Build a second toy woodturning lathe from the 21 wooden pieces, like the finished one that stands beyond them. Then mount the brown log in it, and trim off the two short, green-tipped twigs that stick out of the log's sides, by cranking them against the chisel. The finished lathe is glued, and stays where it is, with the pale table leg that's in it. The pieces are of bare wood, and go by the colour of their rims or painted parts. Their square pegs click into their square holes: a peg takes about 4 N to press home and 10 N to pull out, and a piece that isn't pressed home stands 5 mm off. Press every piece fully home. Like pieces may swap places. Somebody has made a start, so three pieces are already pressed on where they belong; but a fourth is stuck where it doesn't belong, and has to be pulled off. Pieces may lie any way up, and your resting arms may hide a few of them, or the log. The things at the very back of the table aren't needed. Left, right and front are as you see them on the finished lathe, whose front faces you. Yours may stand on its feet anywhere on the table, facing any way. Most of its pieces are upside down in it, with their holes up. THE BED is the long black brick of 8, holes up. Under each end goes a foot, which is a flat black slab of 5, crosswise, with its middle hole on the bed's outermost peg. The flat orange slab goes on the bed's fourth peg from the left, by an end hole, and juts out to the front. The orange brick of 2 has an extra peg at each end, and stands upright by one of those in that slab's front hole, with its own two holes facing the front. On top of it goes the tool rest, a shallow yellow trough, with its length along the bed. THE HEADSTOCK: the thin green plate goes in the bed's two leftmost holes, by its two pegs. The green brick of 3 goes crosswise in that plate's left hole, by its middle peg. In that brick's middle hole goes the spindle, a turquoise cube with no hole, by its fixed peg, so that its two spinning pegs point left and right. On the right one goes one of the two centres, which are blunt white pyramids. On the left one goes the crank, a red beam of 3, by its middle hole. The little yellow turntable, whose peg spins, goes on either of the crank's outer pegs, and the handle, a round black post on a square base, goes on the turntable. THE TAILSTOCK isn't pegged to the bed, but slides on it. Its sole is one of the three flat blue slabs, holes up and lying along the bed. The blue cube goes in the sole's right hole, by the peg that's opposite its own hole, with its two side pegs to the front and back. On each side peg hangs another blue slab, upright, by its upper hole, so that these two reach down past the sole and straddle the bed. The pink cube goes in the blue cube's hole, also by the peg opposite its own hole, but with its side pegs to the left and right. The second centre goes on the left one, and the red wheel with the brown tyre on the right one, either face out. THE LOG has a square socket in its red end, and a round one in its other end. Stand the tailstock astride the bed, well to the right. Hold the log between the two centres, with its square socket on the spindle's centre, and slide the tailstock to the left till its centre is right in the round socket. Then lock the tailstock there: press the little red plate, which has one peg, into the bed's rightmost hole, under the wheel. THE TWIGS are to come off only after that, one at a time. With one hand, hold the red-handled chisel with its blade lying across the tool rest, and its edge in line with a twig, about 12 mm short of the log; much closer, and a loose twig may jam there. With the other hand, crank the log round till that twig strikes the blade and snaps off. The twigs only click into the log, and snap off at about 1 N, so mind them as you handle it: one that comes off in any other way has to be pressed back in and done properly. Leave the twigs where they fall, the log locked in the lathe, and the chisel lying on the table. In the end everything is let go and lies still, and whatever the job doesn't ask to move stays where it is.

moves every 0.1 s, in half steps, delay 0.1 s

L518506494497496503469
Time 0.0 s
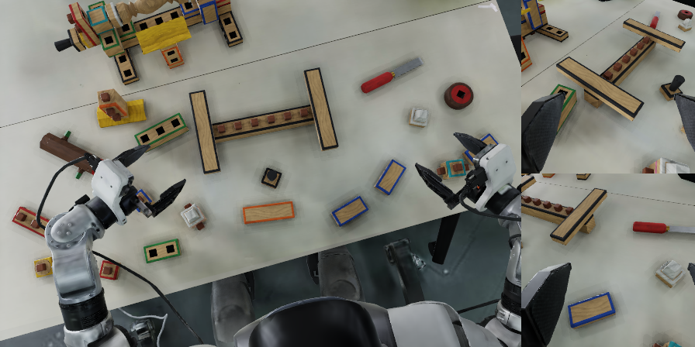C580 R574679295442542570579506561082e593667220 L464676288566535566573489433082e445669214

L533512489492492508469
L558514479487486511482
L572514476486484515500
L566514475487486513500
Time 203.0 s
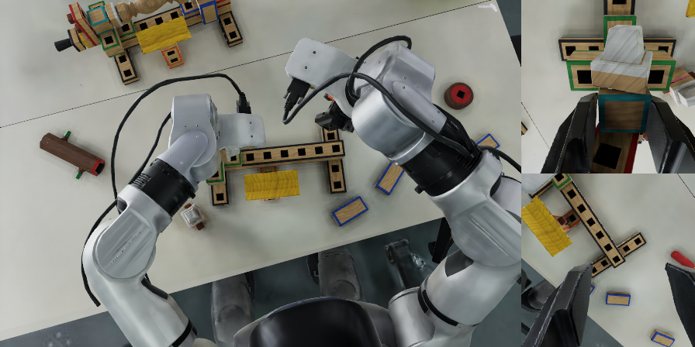C580 R525647303478596519545493589050e556603260 L481680294499600499511499401031e464625254

L507506498
L504506499
L505508497
L505508497
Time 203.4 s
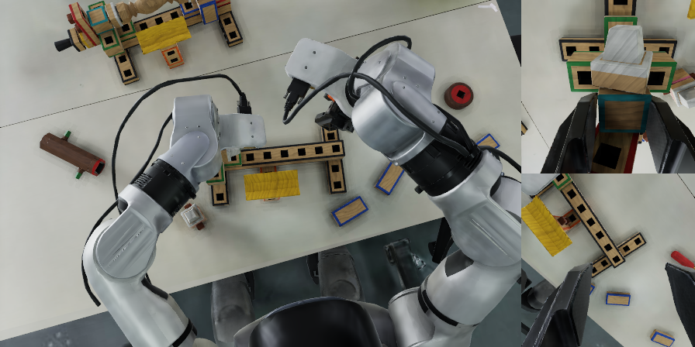C580 R525647303478596519545493589050e556603260 L481681294498600500512500401031e464625254

L503510497
L503510497
L502510499
L504508499
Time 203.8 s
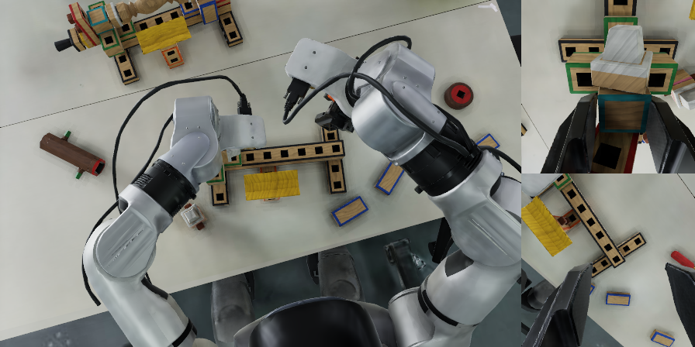C580 R525647303478596519545493589050e556603260 L481681294498600500512500401031e464625254

L504506499
L502504499
L502504499
L502504499
L502504499
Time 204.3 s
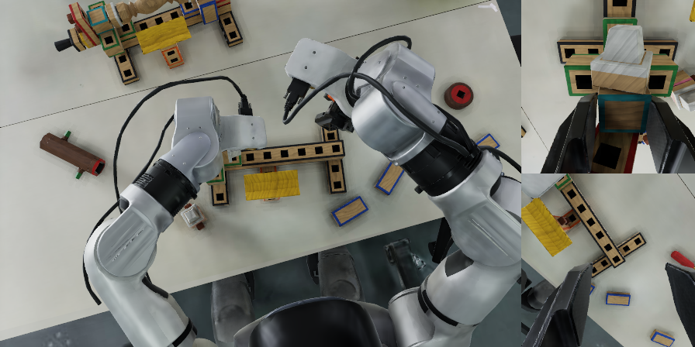C580 R525647303478596519545493589050e556603260 L482682294499600499511500401031e464625254

hold
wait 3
L500504498
L500508498
L500510498
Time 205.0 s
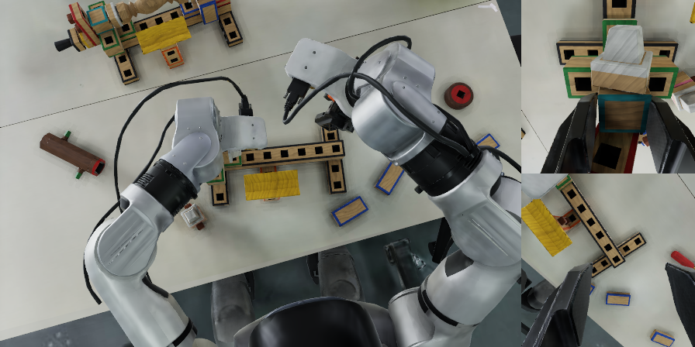C580 R525647303478596519545493589050e556603260 L482683294499600500511500401031e464626254

L500510498498500500490
L501512496
L501514496
L499516494496500501490
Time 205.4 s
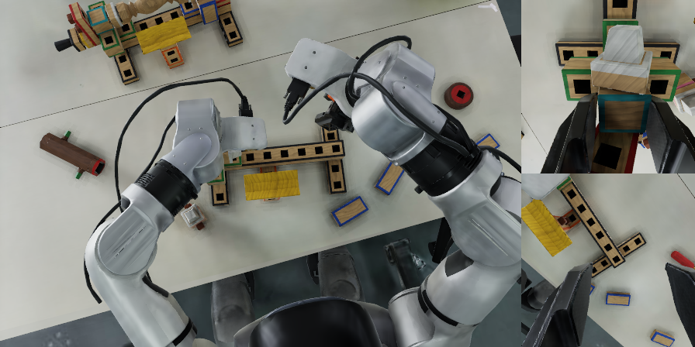C580 R525647303478596519545493589050e556603260 L482684294499600500512500401031e463626255

L501516494
L501512494
L499512494
L499512494
L499512494
L499512494
L499512494
L499512494
L499512494
L499512494
L499512494499502498490
L499512494
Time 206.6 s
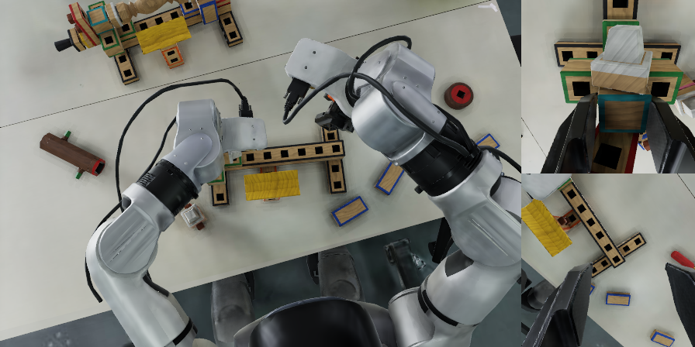C580 R525647303478596519545493589050e556603260 L482684294499600500512500401031e463627255

L501512494
L501506496
L500502498500500500490
L500498498
L500494500
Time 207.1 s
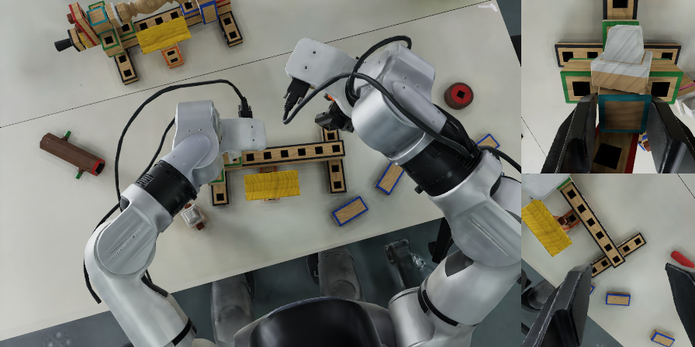C580 R525647303478596519545493589050e556603260 L482684294499600500512500401031e463627255

L500494500
L500494500
L500496500
L500496502
L500494502
L500494502
L500496502
L500496502
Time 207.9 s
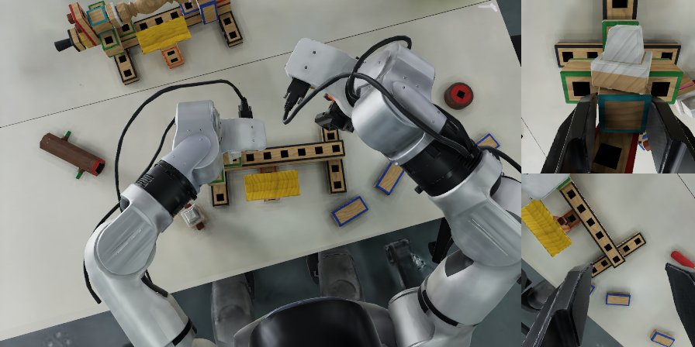C580 R525647303478596519545493589050e556603260 L482684294499600500512500401031e463627255

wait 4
L500502500
hold
L500502500500500500520
L500502498500500500520
L500504498500500500516
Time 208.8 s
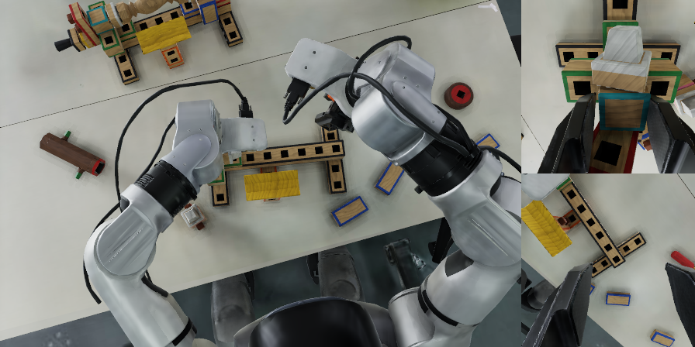C580 R525647303478596519545493589050e556603260 L482684294499600500511500401041e463626254

L501506496
L501506496
L501506496
L499504498
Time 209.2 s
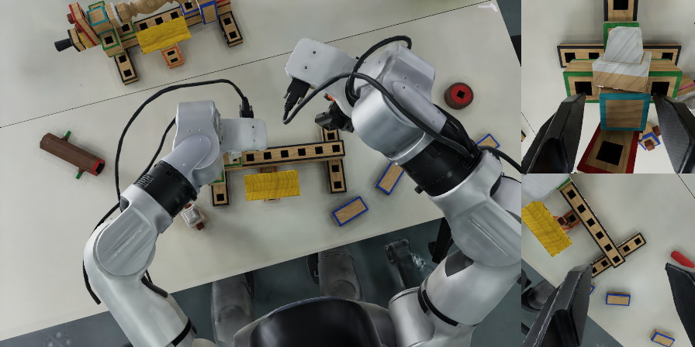C580 R525647303478596519545493589050e556603260 L482684294499600501511501401050e463626254

R509500506500504500500 L502490499
R520500513502508500500 L506476501
R535500527501516502500 L504452499
R549502536503522503500 L503438497500502500500
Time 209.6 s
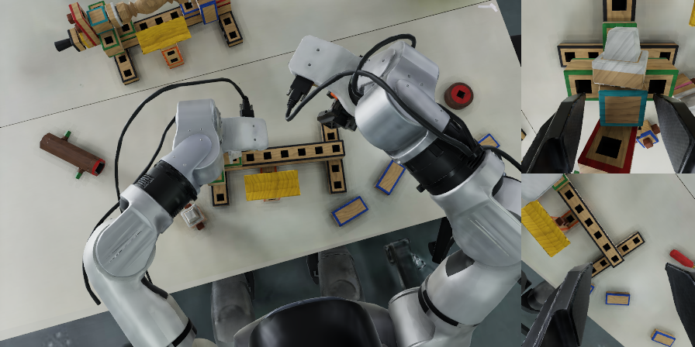C580 R528647305478596520549493587050e557603261 L483680294499600501511501401050e463624253

R538502530504516501500 L494430482500512500500
R520502513502508500500 L486430472498518500500
R507502506 L487452476498518501500
R505504503 L500462473499526504500
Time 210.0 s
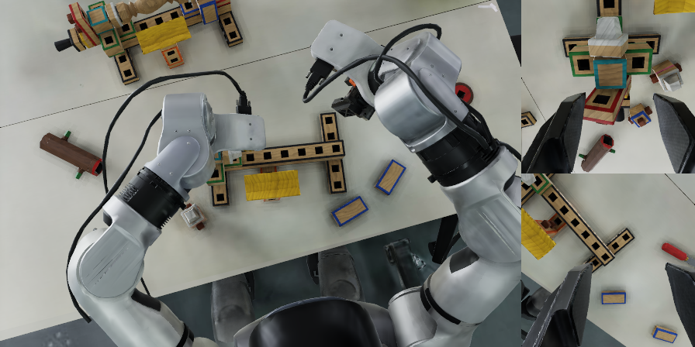C580 R532647308478595523555493583050e559604261 L482668290501600500504500400050e462618249

R503504503 L510458465499534504500e499462471
R503504503 L526460459500542502532e503460470
R502502500 L539476456496544501532
L549498458494544501518
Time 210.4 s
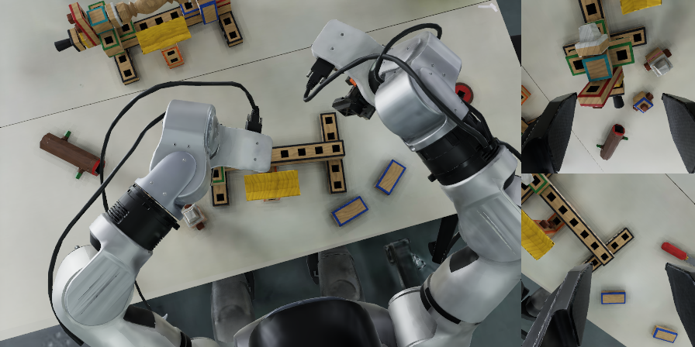C580 R532647308479595522555493583050e559604261 L485661285499600502482501402078e462612245

L556502464496544501500
L568510467498544500500
L573518470498544500500
L550514481500530500500e526486504
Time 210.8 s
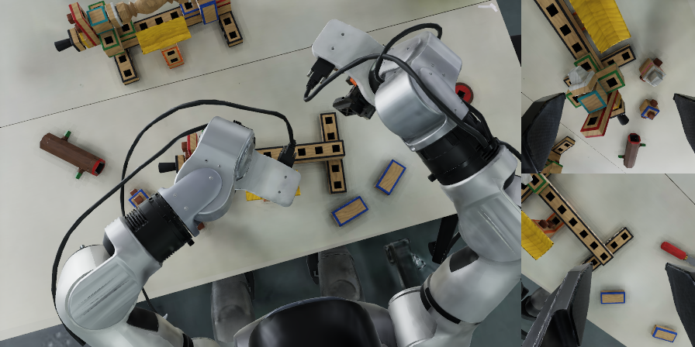C580 R532647308479595523555493583050e559604261 L496662278499600500456499410081e464610245

L551518485500526498500e531488507
L556528482498526500500
L556532482496526499500
L557534485498524500500
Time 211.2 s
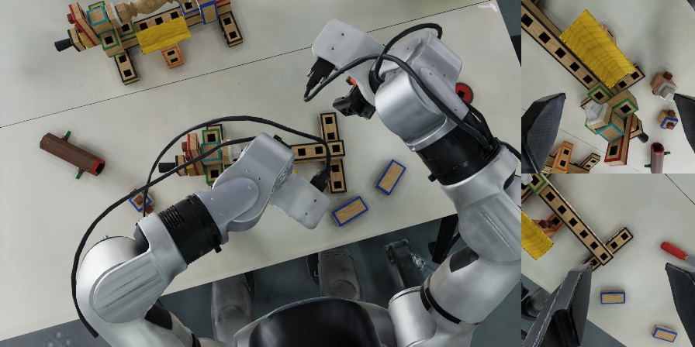C580 R532647308479595523555493583050e559604261 L505665276499600501443500418081e470609247

L562538488499526498500
L565542487498526500500
L565542493499522498500
L566544497500520498500
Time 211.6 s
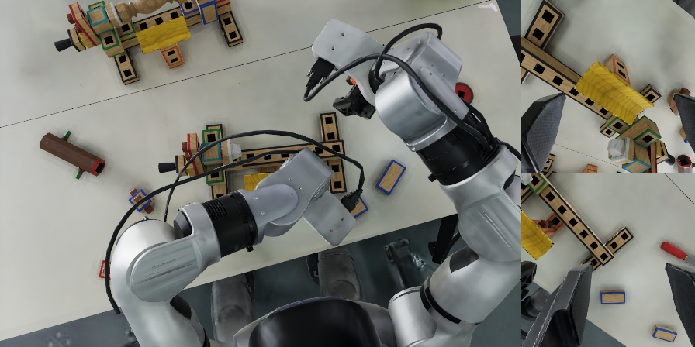C580 R532647308479595523555493583050e559604261 L517673272499600499429498430081e479612252

L562542500500518498500
L561544502502518499500
L561546504503516497500
L550538506501512496500
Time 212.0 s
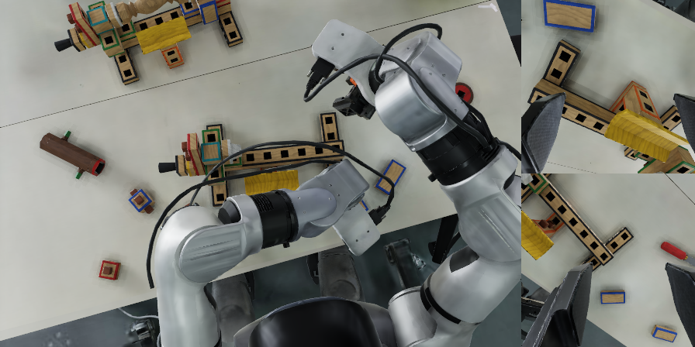C580 R532647308479595523555493583050e559604261 L529682271499600498421498439081e489618256

L549540510500510498500
L551544510502510499500
L547544511502510500500
L527528515
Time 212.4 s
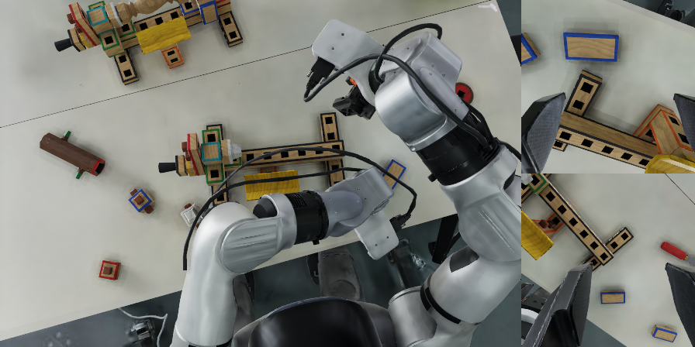C580 R532647308479595523555493583050e559604261 L538689271500600498416499445081e497625257

L518526512
L512530511502502500500
L511532507
L508528510
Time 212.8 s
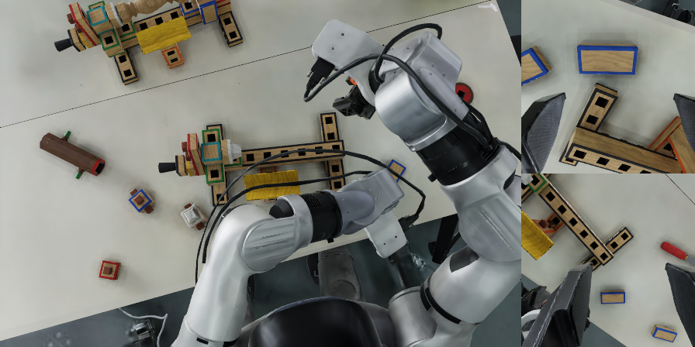C580 R532647308479595523555493583050e559604261 L541694271500600498415499447081e501629257

L506522508
L504520507
L502518507
L503520505
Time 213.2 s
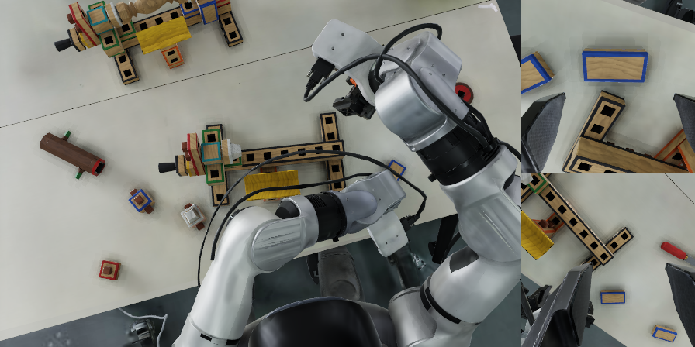C580 R532647308479595523555493583050e559604261 L543697272500600498415499447081e503632257

L501514504
L499508506
L497504505
L497504503
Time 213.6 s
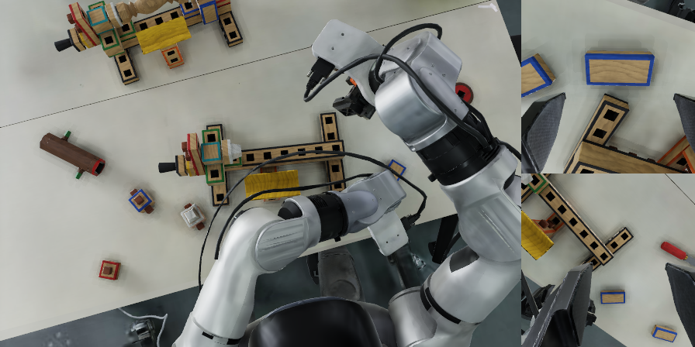C580 R532647308479595523555493583050e559604261 L544699272500600499415500447081e504633257

L496504501
L496504501
L498504501
hold
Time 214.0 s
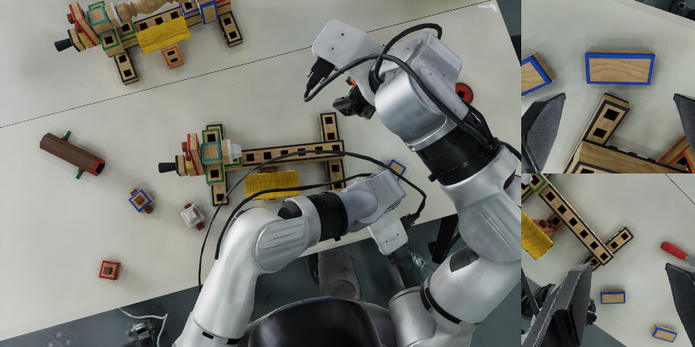C580 R532647308479595523555493583050e559604261 L544699273500600499415499447081e504634257

hold
hold
hold
Le500500500
Le500500500
Le500500500
Le500500500
hold
hold
hold
hold
Re500500500
Re500500500
Re500500500
Re500500500
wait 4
Le486524509
Le476552515
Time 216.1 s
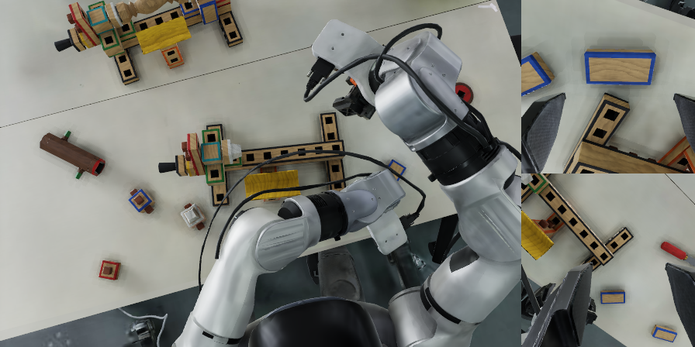C580 R532647308479595523555493583050e559604261 L543700272500600498415499447081e503635258

L503494503e479546511
L504488509507500498500
L501492502
hold
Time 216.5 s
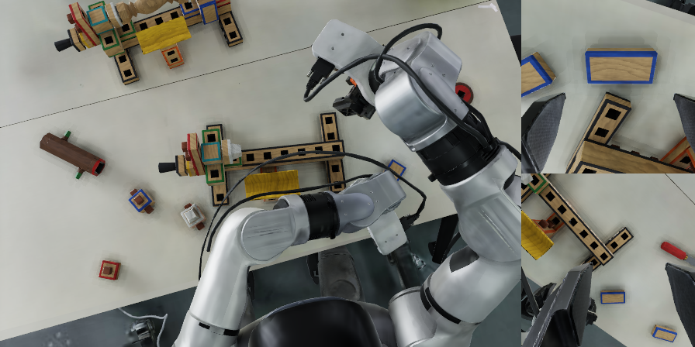C580 R532647308479595523555493583050e559604261 L544699273500600501414500448081e501640259

L501500496
hold
hold
hold
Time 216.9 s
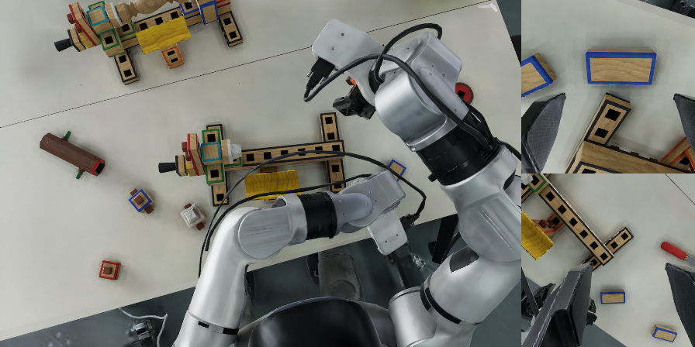C580 R532647308479595523555493583050e559604261 L544699273500600500415500447081e501641259

hold
hold
hold
Le494530501
Le490558498
